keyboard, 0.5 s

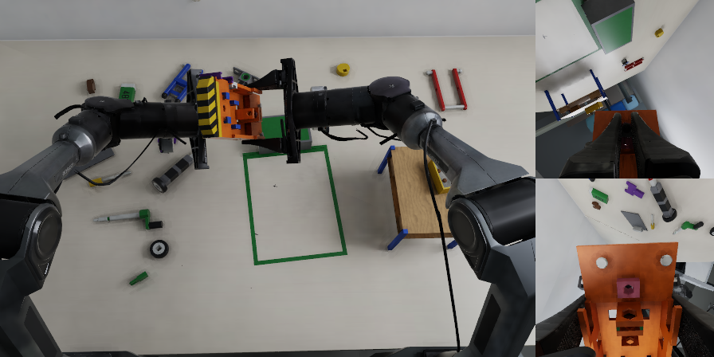R -29 635 395, -95 30 8, 6 43 -90, 80. L -55 675 412, 88 40 27, -7 -44 90, 11. Camera 850, 0 91 41, 100 0 0

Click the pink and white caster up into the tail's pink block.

R> d1 w1 x41 L> d8 r2 w2 e1 x11
